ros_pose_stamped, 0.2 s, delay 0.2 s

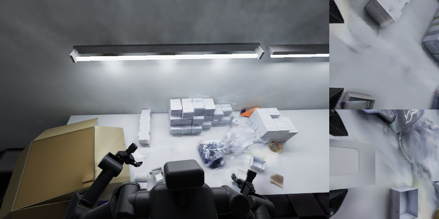R 205 -521 62, 56 -30 -77, -47 -88 0, 94. L 360 260 138, 34 -47 -82, -81 -59 0, 108. Camera -90 72 1263, 64 -2 -77, -3 -100 0
right_pose: {position: {x: 0.2053, y: -0.5212, z: 0.0623}, orientation: {x: 0.913, y: -0.227, z: 0.329, w: 0.081}}
right_gripper: {position: 0.0941}
left_pose: {position: {x: 0.3603, y: 0.2604, z: 0.1383}, orientation: {x: 0.850, y: -0.432, z: 0.271, w: 0.136}}
left_gripper: {position: 0.1080}

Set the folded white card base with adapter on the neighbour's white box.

right_pose: {position: {x: 0.1998, y: -0.5178, z: 0.1132}, orientation: {x: 0.913, y: -0.225, z: 0.331, w: 0.081}}
right_gripper: {position: 0.0942}
left_pose: {position: {x: 0.3602, y: 0.2602, z: 0.1383}, orientation: {x: 0.850, y: -0.432, z: 0.271, w: 0.136}}
